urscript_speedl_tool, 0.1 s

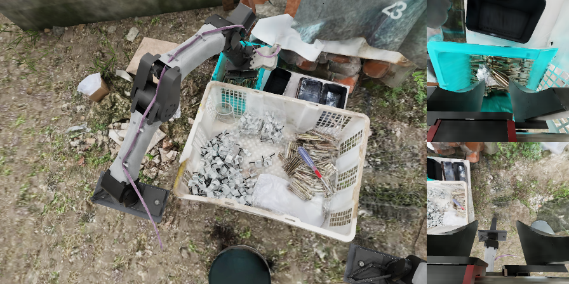R 462 561 100, 12 87 47, 96 1 -28, 87. L -29 912 440, 38 92 -10, -20 -2 -98, 51. Camera 1196, -13 97 22, 99 13 0

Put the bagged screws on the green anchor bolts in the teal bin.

speedl(in_tool([0.000, 0.000, 0.000, 0.00, 0.00, 0.00]), a=5) # right
rq_move(0) # right
speedl(in_tool([-0.005, 0.005, 0.005, 0.00, 0.00, 0.00]), a=5) # left
rq_move(224) # left
